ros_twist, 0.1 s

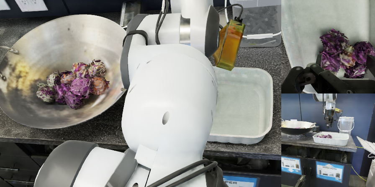R 723 -92 148, 2 1 -100, -99 17 -2, 79. Camera 158 -196 873, 56 29 -78, 20 -96 -21

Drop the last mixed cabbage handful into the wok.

twist: {linear: {x: 0.000, y: 0.000, z: 0.000}, angular: {x: 0.00, y: 0.00, z: 0.00}}
gripper: {position: 0.078}
